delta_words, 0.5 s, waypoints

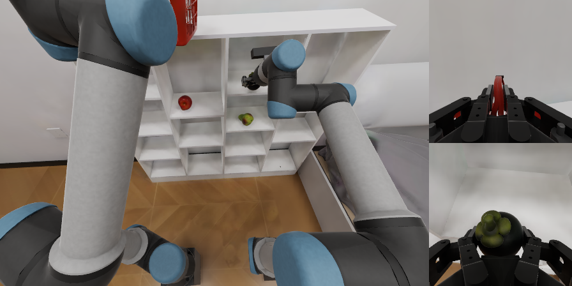R 151 412 643, -11 71 69, 99 0 16, 55. L -178 -24 537, 17 4 98, 98 1 -17, 14. Camera 1252, -2 78 63, 100 3 0

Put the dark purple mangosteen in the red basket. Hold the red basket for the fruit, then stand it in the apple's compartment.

R left 10 near 70 tipnear 1 ccw 6 close 40 L down 80 near 100 cw 15 close 14
